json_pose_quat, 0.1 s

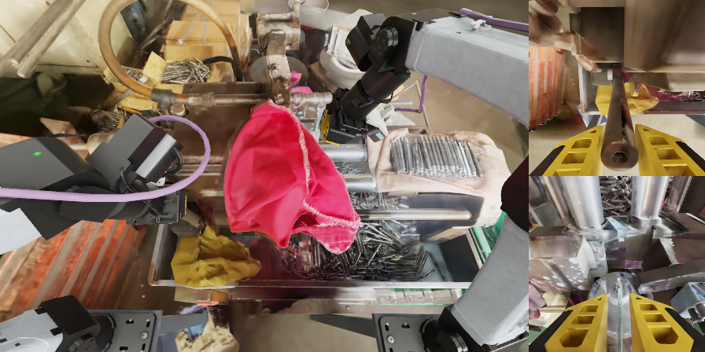R 389 -132 107, 1 37 -93, -100 2 -1, 17. L 217 190 107, 31 1 -95, 2 -100 -1, 25. Camera 48 1 539, 48 1 -88, 1 -100 -1
{"right": {"position": [0.389, -0.132, 0.107], "rotation": [0.134, -0.690, 0.700, 0.129], "gripper": 0.017}, "left": {"position": [0.217, 0.190, 0.107], "rotation": [0.005, -0.988, -0.010, -0.156], "gripper": 0.025}}

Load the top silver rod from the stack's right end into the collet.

{"right": {"position": [0.392, -0.138, 0.104], "rotation": [0.130, -0.692, 0.701, 0.115], "gripper": 0.016}, "left": {"position": [0.223, 0.189, 0.106], "rotation": [0.004, -0.986, -0.004, -0.167], "gripper": 0.000}}
